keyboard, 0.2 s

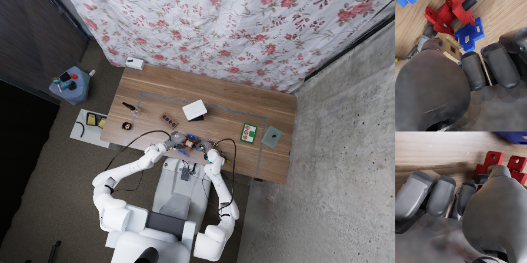R -26 1265 137, -74 64 -19, -40 -66 -64, 27, tips -27 -151 234, -24 -186 233, 0 -139 141, 17 -145 132, 34 -150 121. L -75 1178 155, 26 96 -14, 35 4 93, 32, tips -42 148 234, -42 191 234, -8 139 139, 10 147 132, 30 150 125. Camera 1305, 0 98 20, 100 0 0

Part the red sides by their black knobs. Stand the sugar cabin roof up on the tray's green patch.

R> d10 r10 w3 z3 L> d7 r8 w2 k1 l3 x32
